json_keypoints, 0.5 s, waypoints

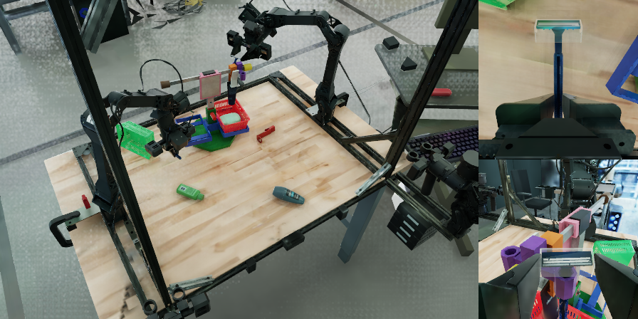R 203 -153 306, -37 91 -18, 92 38 3, 41. L 111 179 60, -12 -3 -99, 20 -98 0, 8. Camera -791 462 1036, 57 -36 -74, -53 -85 0
{"right": {"points": [247.9, -261.8, 327.4, 174.9, -164.3, 305.2, 231.2, -140.9, 306.8]}, "left": {"points": [125.8, 182.6, 179.5, 114.3, 165.4, 60.5, 108.5, 193.2, 60.4]}}

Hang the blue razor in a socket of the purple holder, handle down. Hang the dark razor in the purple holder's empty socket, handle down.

{"right": {"points": [253.9, -280.2, 336.1, 176.1, -184.5, 314.2, 242.6, -157.1, 316.0]}, "left": {"points": [86.4, 197.4, 195.1, 80.2, 162.4, 80.0, 78.5, 181.9, 75.9]}}
